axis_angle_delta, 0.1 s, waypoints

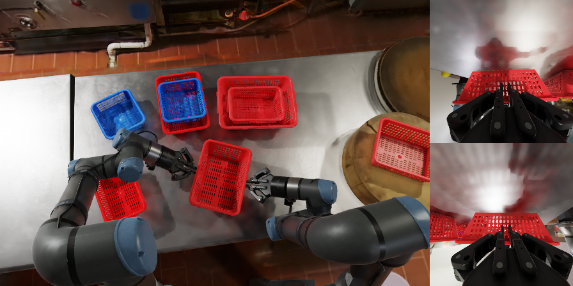R 421 -145 72, 22 80 -55, -96 27 1, 12. L 470 39 74, -23 -80 -56, 96 -28 0, 12. Camera 161 25 1255, 34 -5 -94, -2 -100 4

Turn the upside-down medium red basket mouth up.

right position: -0.4 -1.1 0.6; rotation: 0.70 -0.16 0.70 0.5; gripper: 1.2
left position: 0.1 1.0 0.3; rotation: -0.62 0.76 -0.19 0.5
